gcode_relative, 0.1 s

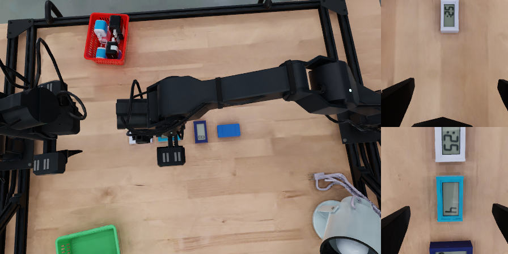R 7 48 59, 0 14 -99, 100 0 0, 79. L 4 247 133, 0 -36 -93, -100 0 0, 78. Camera -129 1 722, 21 -2 -98, -8 -100 0

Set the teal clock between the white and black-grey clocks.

T1 G91 G1 X-1.7 Y-6.3 Z9.4 A0.6 B0.0 C0.3 S78.9
T2 G91 G1 X0.0 Y0.0 Z0.0 A0.0 B0.0 C0.0 S78.9
